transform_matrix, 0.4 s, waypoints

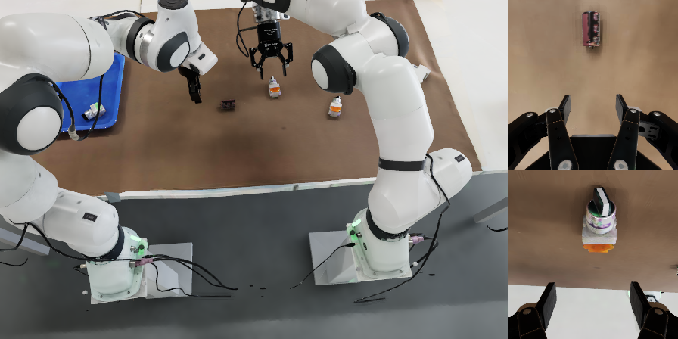R 492 -126 85, -70 -6 -71, 10 -99 -2, 74. L 436 127 98, 2 1 -100, -100 -4 -2, 61. Camera -272 -23 967, 43 -1 -90, -7 -100 -2
right matrix: 0.703 0.104 -0.704 0.492 0.090 -0.994 -0.056 -0.126 -0.705 -0.024 -0.708 0.085; gripper: 0.074
left matrix: 0.039 -0.999 0.020 0.436 -0.999 -0.039 0.012 0.127 -0.011 -0.020 -1.000 0.098; gripper: 0.061

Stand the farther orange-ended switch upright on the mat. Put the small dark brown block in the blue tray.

right matrix: 0.704 0.087 -0.705 0.498 0.060 -0.996 -0.062 -0.130 -0.708 0.001 -0.707 0.081
left matrix: 0.035 -0.999 0.003 0.442 -0.999 -0.035 0.006 0.116 -0.006 -0.003 -1.000 0.090; gripper: 0.062
